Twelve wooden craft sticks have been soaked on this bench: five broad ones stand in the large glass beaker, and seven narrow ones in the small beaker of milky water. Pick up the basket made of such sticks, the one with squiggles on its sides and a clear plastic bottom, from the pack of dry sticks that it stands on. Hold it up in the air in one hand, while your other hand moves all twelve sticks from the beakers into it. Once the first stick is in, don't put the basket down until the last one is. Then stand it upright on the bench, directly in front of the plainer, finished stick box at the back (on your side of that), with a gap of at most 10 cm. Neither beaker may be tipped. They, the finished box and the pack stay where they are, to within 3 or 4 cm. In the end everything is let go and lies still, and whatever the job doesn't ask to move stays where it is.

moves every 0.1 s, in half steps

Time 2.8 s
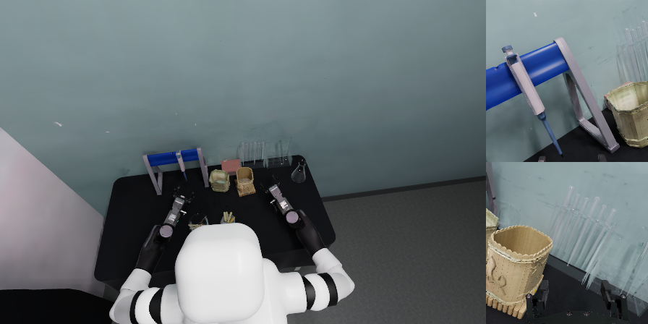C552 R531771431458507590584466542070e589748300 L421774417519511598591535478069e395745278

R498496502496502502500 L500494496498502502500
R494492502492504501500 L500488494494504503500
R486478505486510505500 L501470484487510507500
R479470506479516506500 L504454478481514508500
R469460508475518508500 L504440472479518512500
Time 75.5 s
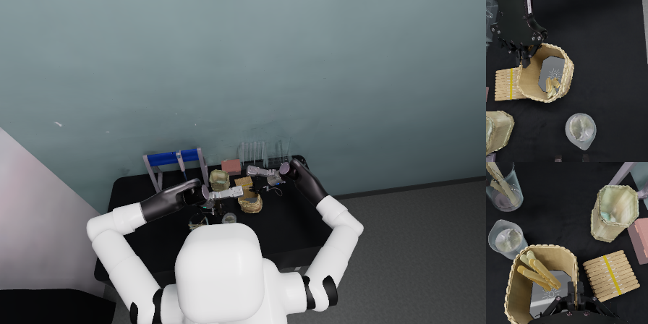C552 R506763412433574510504490599003e592710338 L473754378529592526524519405027e387685323

R440500523500486502498 L431498466496478500500
R432498523500484502498 L433498466494480500500
R434498519500484500498 L435500465494480498500
R437498515500486500498 L439500467496480498500
R447500510500488502498 L446500470496482498500e468478451
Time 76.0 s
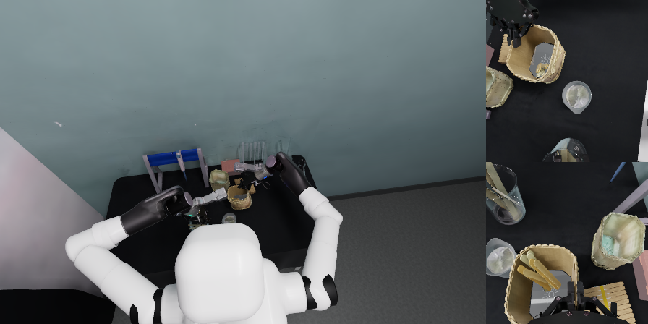C552 R491763416432573501491491599003e576709347 L457754369525593526541514410027e376687310

R459500509500490502498 L460500477496488500500e479468462
R469502506500494500498 L463496487498490502500
R476500504500494500498 L471496488498492500500
R482500503e477482512 L475498490498492500500
R486500503e483480511 L481498490500494500500e492478481
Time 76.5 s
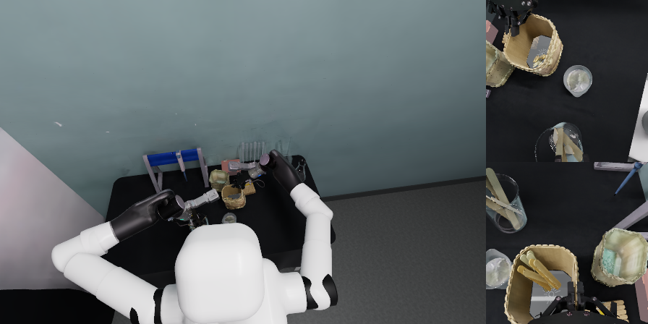C552 R484763417431572497486491599003e568708350 L450754365523594526547512413027e372683303

R492500503500496498498 L485498493500494498500e495472484
R490500501 L482496497
R488500501 L484496497500496500500
R488500501500498500498 L487498493498496500500
R490500501 L489498493
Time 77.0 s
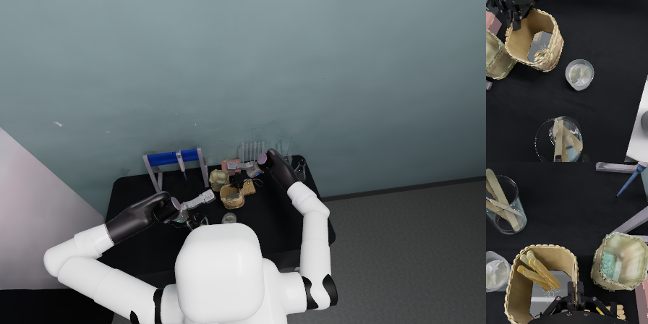C552 R482764418431572495484491598003e565706352 L446754363523594526550511414027e371680299

R494498502 L494498498e500480494
Le502480498
L498496504
hold
hold
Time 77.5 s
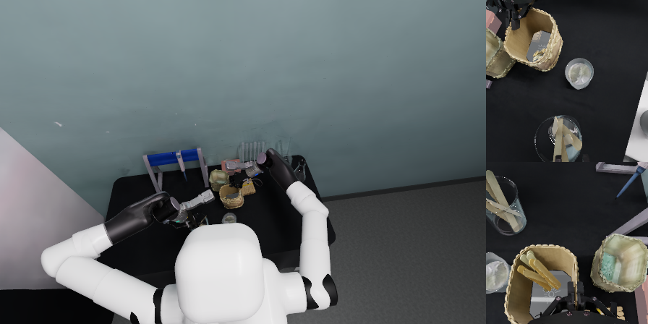C552 R481763418431572495484491598003e564706352 L446754363523594526551511414027e371678299

hold
hold
L502510502
L505520506
L511544509
L515564515
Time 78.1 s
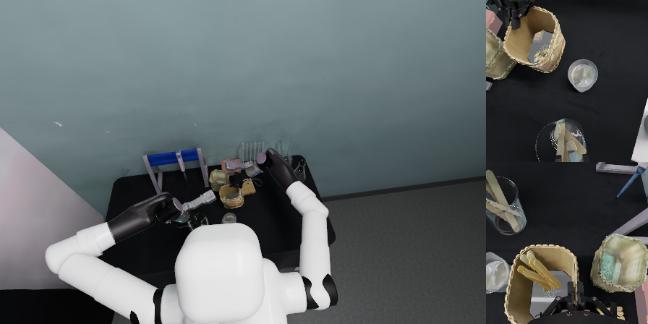C552 R481763418431572495483491598003e564706352 L447759366523594527551512415027e372679302

L512546505e514492527
L510540505e514488525
L509540515
L507542509
L506534502
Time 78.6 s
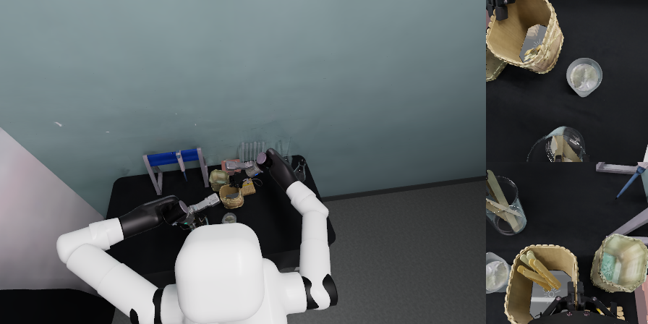C552 R481763418431572495483491598003e564706352 L450769368523594526551511415027e375679308

L504518502500498500473
L502508500500498500473
L502500498500500500484
hold
hold
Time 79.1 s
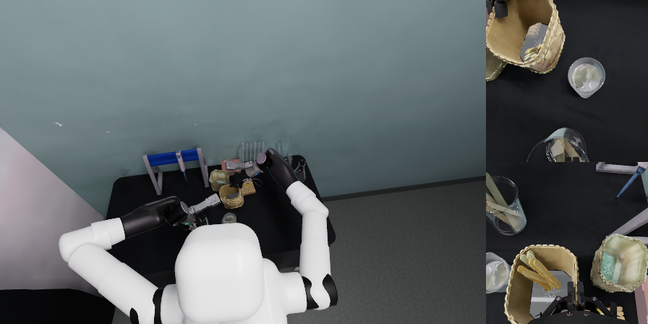C552 R481763418431572495483491598003e564706352 L450771369522594527552512415002e376680309

hold
L504492498
L506482498
L512456505e508468505
L515436511e510458505
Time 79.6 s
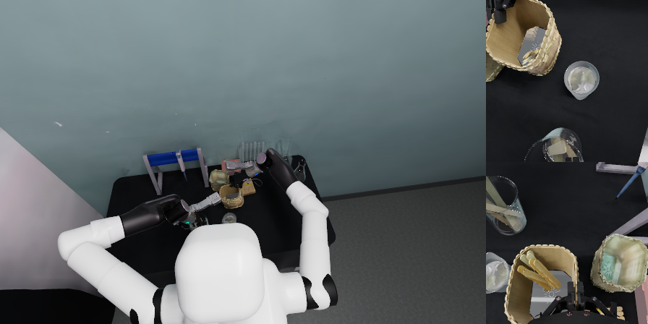C552 R481763418431572495483491598003e564706352 L452767367523594525552510415001e376678309

L519414518
L525402516
L529392518
L527392518
L521396516e522430496
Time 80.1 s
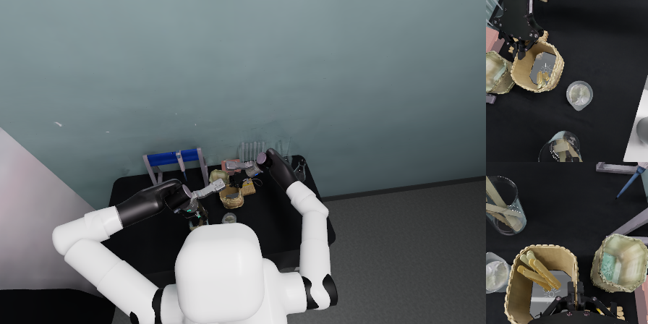C552 R481763418431572495483491598003e564706352 L458742369523594524551510415001e380667310

L517402513e523426490
L505440514
L499476510
L498496504
L498498504
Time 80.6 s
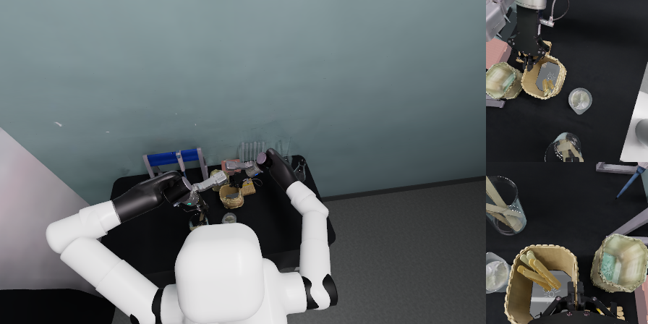C552 R481763418431572495483491598003e564706352 L460733370523594526551511415001e382658309

L498498504
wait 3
L503496508502500496500
L509492515504500494500
L522486530509498485500e503488492
L530480545516498477500e501490492
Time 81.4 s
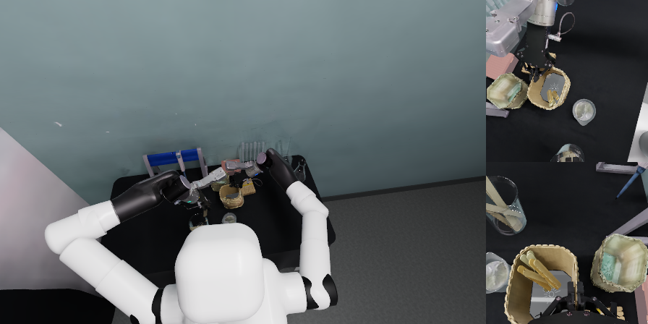C552 R481763418431572495483491598003e564706352 L463730376530590532553512416001e382658308

L532478553518496475500
L535480557518496473500
L525490538511498483500
L525492538511498483500
L536486551516498477500
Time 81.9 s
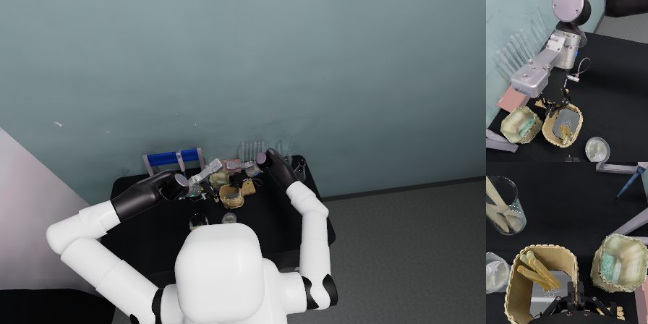C552 R481763418431572495483491598003e564706352 L471725388546577545557514419001e382661310

L529494540511498483500
L525522534507498489500
L531542539509500489500
L529552535505500488500
L520562524
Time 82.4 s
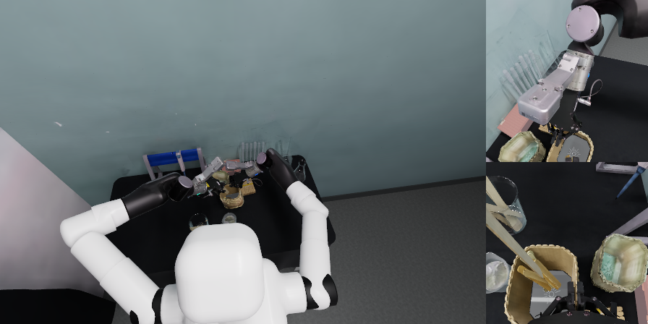C552 R481763418431572495483491598003e564706352 L477731399553567552560513421001e384667316

L514570521
L515578517
L515578517e519546534
L515576517e519548532
L515558513
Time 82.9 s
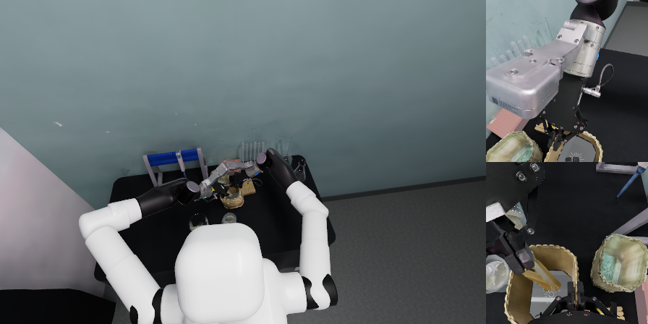C552 R481763418431572495483491598003e564706352 L480748404553567551560513421001e388675323

L511540507
L506520502
L502508500
L502502500500500500517
L502502498500500500517
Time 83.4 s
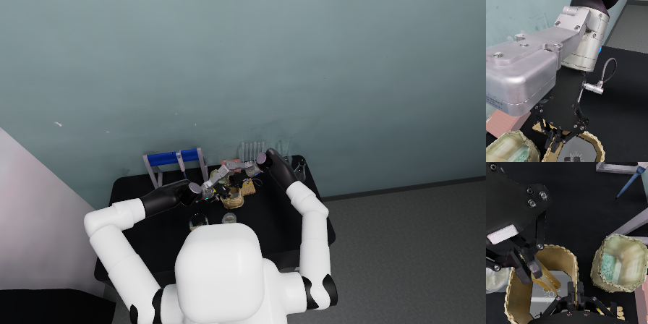C552 R481763418431572495483491598003e564706352 L481752405553567551560513421004e390677325

L502502498500500500513
L502502496
hold
hold
hold
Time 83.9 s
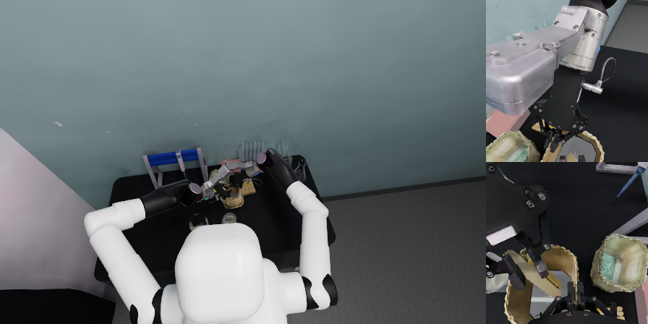C552 R481763418431572495483491598003e564706352 L481752405553567551560513421016e390677325

L496490496
L493482491
L476468478499508508500
L465462463497514514500
L459470463494518520514
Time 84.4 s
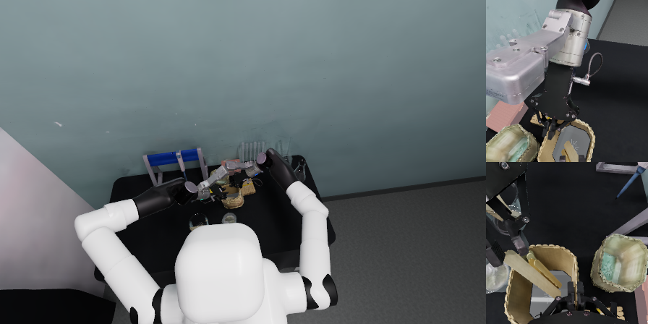C552 R481763418431572495483491598003e564706352 L477747398552572545553515416019e386672321

L461486463492522521514
L463496467492522523509
L463502467492522525500
L463504467494524526500e503478492
L463504467494524526500e503478492
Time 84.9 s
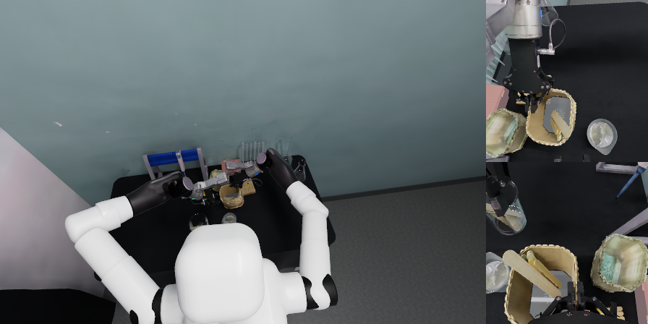C552 R481763418431572495483491598003e564706352 L468748389544585530532517407029e386665318

L461506463492522523500
L461506463492524523500
L461508461492524525500
L463508463492522523500
L478504476495514514500
